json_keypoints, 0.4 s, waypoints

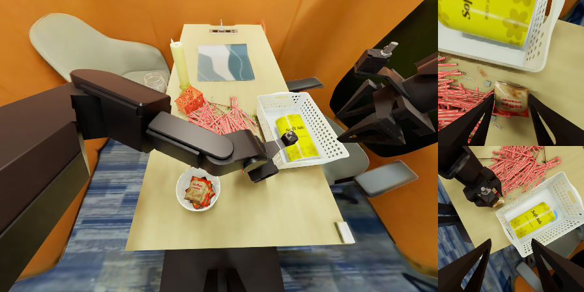R 400 -245 220, 16 34 -93, 91 -42 0, 69. L 388 -114 54, 19 -47 -86, -94 -33 -3, 59. Base. Camera 221 24 444, 51 -2 -86, -2 -100 1
{"right": {"points": [380.9, -285.4, 331.4, 359.3, -226.0, 220.2, 439.7, -263.2, 220.0]}, "left": {"points": [364.9, -57.6, 157.9, 350.5, -126.9, 53.4, 424.9, -100.9, 55.6]}, "base": [0.0, 0.0, 0.000]}

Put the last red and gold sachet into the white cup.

{"right": {"points": [381.0, -285.4, 331.4, 359.6, -226.1, 220.2, 439.4, -263.0, 220.0]}, "left": {"points": [345.1, 9.3, 246.8, 314.8, -23.2, 129.2, 389.4, -28.3, 135.3]}}
